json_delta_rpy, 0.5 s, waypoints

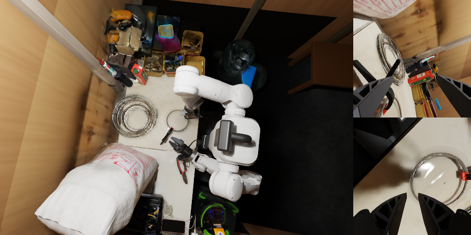R 215 -187 100, 6 11 -99, 64 76 12, 21. L 291 43 139, 90 -44 0, -15 -31 94, 89. Camera 247 69 1360, 3 -15 -99, -99 -17 0

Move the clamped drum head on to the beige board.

{"done": true}
